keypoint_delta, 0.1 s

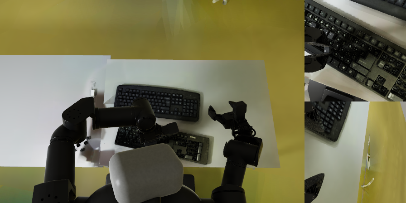R 323 1180 406, -21 59 78, 97 2 24, 92. L -20 1256 221, 1 100 0, 28 0 -96, 15. Camera 1301, -1 94 33, 100 1 0

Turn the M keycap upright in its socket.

L501497499484500513511500486
